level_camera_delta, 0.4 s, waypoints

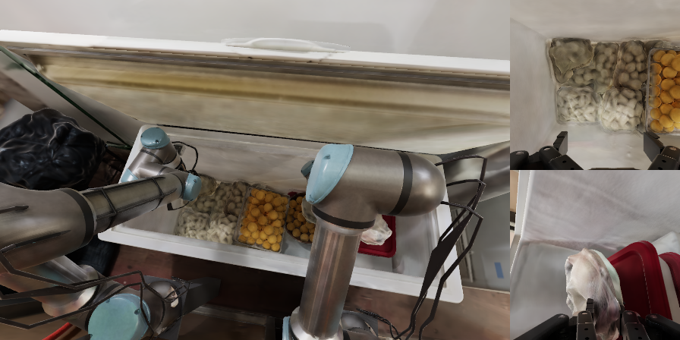R 361 976 160, 67 45 -59, -49 86 9, 27. L -352 884 305, -2 99 -14, 99 0 -17, 87. Camera 1456, -6 92 38, 100 7 0

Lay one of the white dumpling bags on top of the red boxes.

R528505485498504500473 L500500500500500500499
